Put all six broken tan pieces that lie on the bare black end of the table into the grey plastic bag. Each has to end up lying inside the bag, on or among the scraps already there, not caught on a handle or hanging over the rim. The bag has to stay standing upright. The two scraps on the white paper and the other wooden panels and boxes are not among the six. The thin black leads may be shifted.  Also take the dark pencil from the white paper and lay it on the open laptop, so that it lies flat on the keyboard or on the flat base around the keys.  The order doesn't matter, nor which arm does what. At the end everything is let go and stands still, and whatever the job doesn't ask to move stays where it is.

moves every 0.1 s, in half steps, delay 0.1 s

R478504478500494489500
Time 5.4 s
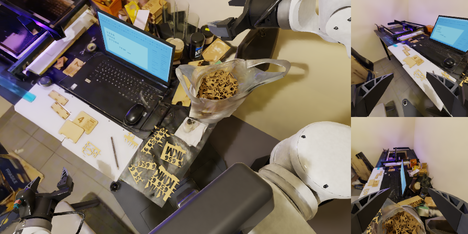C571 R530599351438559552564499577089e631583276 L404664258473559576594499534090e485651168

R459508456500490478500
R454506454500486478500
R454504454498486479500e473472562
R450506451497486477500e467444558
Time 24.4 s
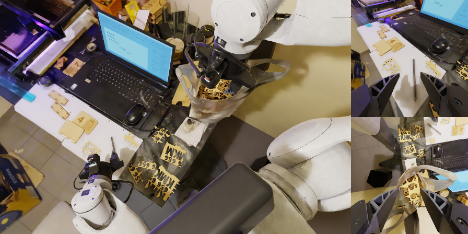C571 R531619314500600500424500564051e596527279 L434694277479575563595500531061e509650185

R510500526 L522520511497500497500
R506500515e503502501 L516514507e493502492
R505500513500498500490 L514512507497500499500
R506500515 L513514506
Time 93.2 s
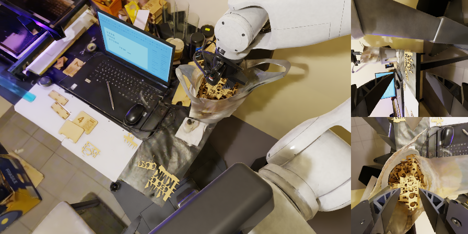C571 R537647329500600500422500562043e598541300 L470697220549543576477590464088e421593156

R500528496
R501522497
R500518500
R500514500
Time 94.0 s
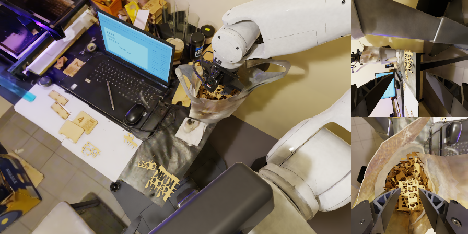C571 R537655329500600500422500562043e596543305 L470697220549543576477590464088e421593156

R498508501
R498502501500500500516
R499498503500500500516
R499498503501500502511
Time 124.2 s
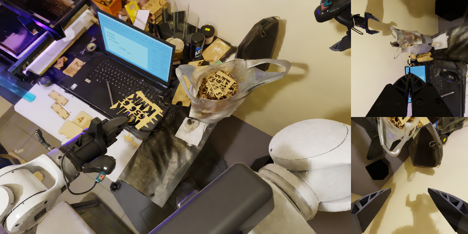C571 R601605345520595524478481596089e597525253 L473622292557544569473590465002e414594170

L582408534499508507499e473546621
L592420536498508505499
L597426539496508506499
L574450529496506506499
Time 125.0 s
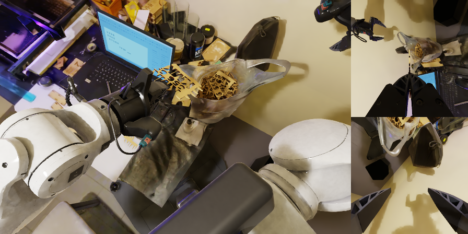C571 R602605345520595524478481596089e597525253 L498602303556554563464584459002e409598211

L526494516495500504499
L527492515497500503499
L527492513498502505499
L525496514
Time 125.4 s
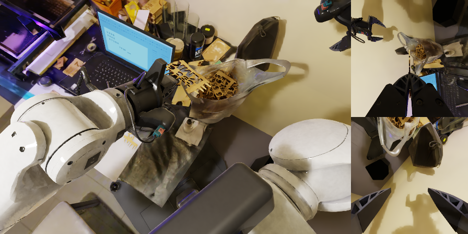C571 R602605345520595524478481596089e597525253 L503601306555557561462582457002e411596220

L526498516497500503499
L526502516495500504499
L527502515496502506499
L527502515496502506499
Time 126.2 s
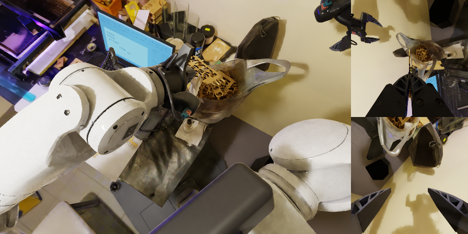C571 R602605345520595524478481596089e597525253 L513602312551564557458577452002e417590235

L526500516495500504499
L526502516495500504499e525492535
L527504515496500506499
L529502514497500503499
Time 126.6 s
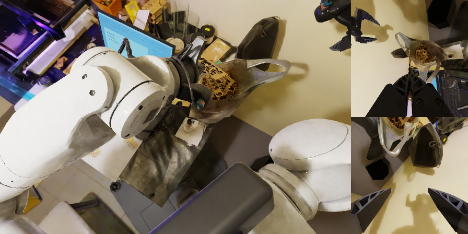C571 R602605345520595524478481596089e597525253 L518602315549568555455574449002e422587242

L527500515497502503499
L524502516496500506499
L525502514496500506499
L525506514496500506499
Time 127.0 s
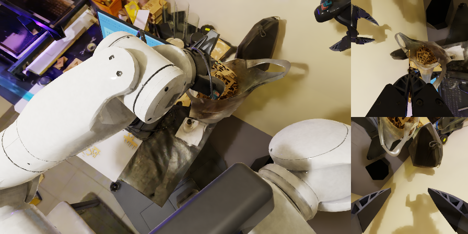C571 R602605345520595524478481596089e597525253 L523603318547571553453571447002e427585248

L523512514495500504499
L521514515495500504499
L521514515496500506499
L523514514496500506499
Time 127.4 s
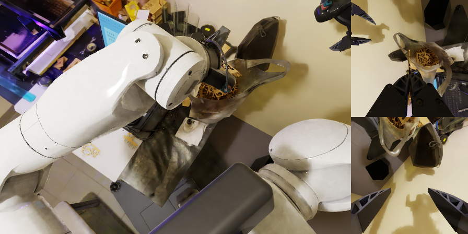C571 R602605345520595524478481596089e597525253 L528605321545574550451567444002e432582253

L523514514494500507499e525476518
L521514515493500505499e526474516
L519510514497500503499
L515516511498500505499
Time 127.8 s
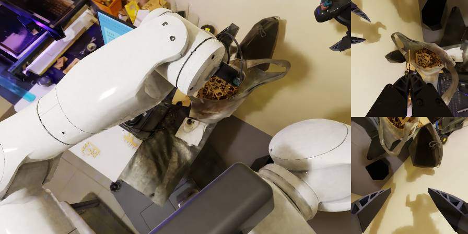C571 R602605345520595524478481596089e597525253 L532608323542578547449563442002e437579256

L513522510496500506499
L510526509495500504499
L510526509495502504499
L510528509495502504499
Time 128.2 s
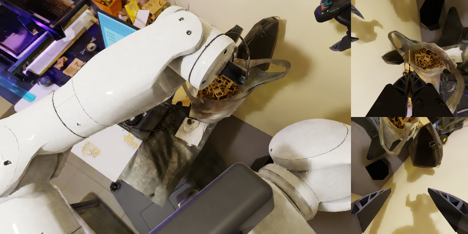C571 R602605345520595524478481596089e597525253 L534613325540580544447559440002e441578259

L510528509496500506499
L510528509496500506499
L509526507
L507526508497500503499
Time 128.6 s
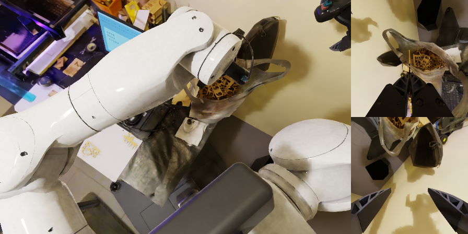C571 R602605345520595524478481596089e597525253 L536618327537583542445556438002e444579261

L507528508495500504499e516492507
L507528508495500504499e516492509
L506526509496500506499
L507528508
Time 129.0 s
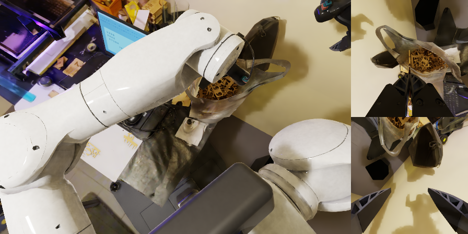C571 R602605345520595524478481596089e597525253 L537624328535585539443552436002e447579262

L509528507497500503499
L507528508495500504499
L507528508495500504499
L506530504
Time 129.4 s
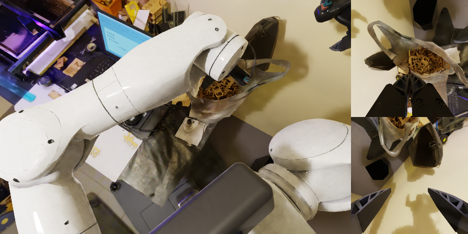C571 R602605345520595524478481596089e597525253 L539629330533587536442549435002e450580264

L503530503
L503528503499502503499
L503518501
L498506501500500500514
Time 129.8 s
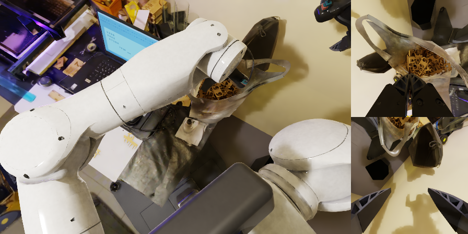C571 R602605345520595524478481596089e597525253 L539635330531588535441547434002e452581265

L491500499500500500513
L488508496495500504528
L489514494490500508521
L493514494490500508511
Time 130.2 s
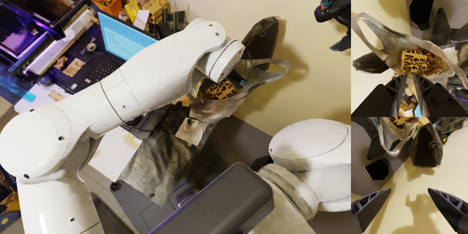C571 R602605345520595524478481596089e597525253 L537636329530590532440544433027e452581265

L498512494492500507522
L497512497494500507521e517480504
L497512497494500507511e517478504
L496510500495500509500
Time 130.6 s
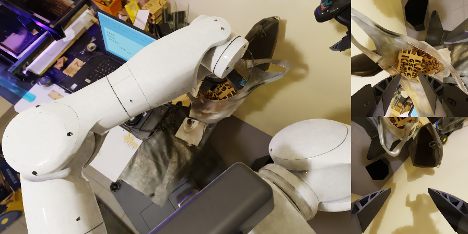C571 R602605345520595524478481596089e597525253 L537639328525593527439537430053e455579266

L499508498496500506500
L500506500497500503519
L498508501497500503519
L500510500495502504510
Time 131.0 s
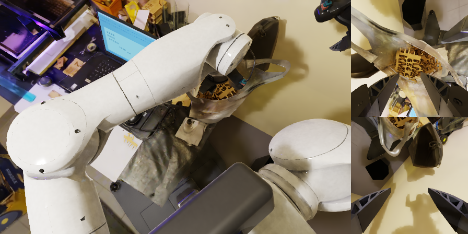C571 R602605345520595524478481596089e597525253 L536640328522595524437533429066e457578266

L499510498496502506500e516480502
L500510500496500506500e516478502
L497506503
L494496496495500504517
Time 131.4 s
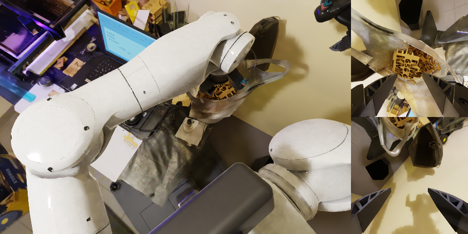C571 R602605345520595524478481596089e597525253 L536642328519596521436528429071e460575267

L491488488494500507517
L496488495497500503509
L500494500e506484498
Le504486499
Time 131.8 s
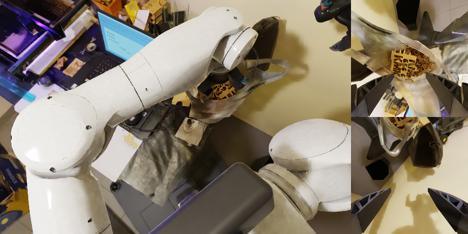C571 R602605345520595524478481596089e597525253 L535641326517597518435524428087e461574267

L498498505
hold
hold
hold
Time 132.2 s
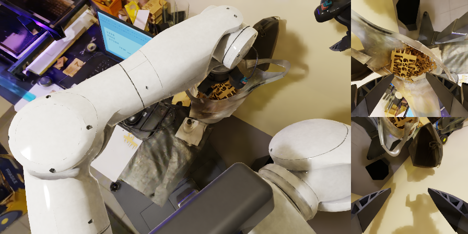C571 R602605345520595524478481596089e597525253 L535641326516597518435524428087e461572266

hold
L500464500507500495500
L500426500512500491500
L494406500516498487500
L490406497517498484500
L478410487519500482500
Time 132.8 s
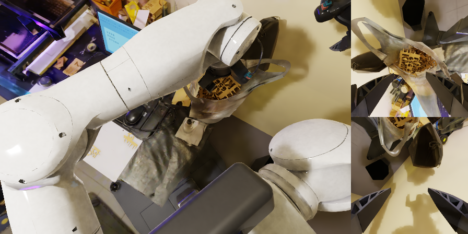C571 R602605345520595524478481596089e597525253 L535627326523594526437535430087e455568263

L467414481520500481500e420476452
L455422475522498480500e410486443
L448426471523498482500
L465458482513498488500
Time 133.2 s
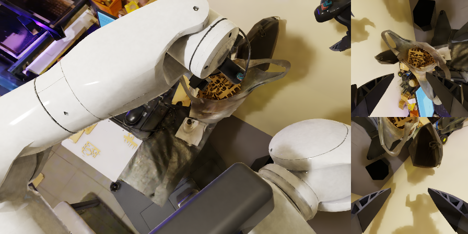C571 R602605345520595524478481596089e597525253 L529610322536585539443553437087e440564255

L485488495
hold
hold
hold
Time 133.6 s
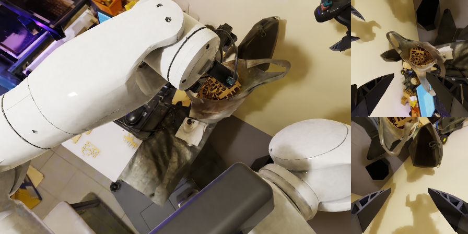C571 R602605345520595524478481596089e597525253 L526607320538582543445557439087e434565251

hold
hold
hold
hold
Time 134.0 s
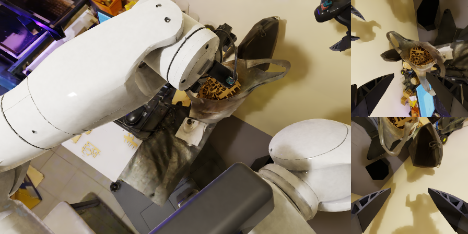C571 R602605345520595524478481596089e597525253 L526607320538582543446557439087e434565251

hold
hold
hold
hold
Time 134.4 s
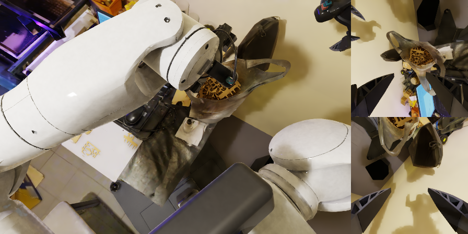C571 R602605345520595524478481596089e597525253 L526607320538582543446557439087e434565251

hold
hold
hold
hold
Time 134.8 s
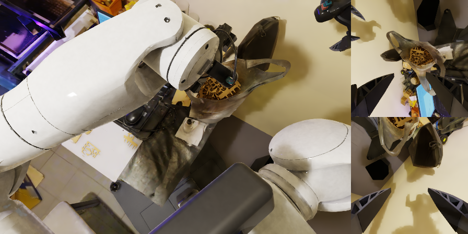C571 R602605345520595524478481596089e597525253 L526607320538582543446557439087e434565251

done
